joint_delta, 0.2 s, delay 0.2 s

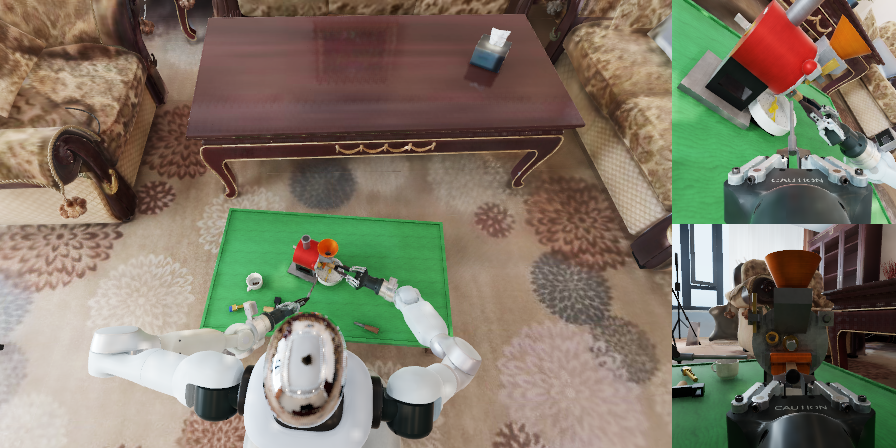R joints -31 56 -30 57 51 36 -48, 509 -24 296, 34 94 0, 94 -34 1, 19. L joints 27 -21 63 -116 -99 -23 -1, 368 80 311, 64 -65 -40, -23 -67 71, 10. Camera -85 -34 1651, 51 2 -86, 8 -100 2

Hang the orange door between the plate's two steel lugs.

R497501502503504496504481 L502490490536437516578490
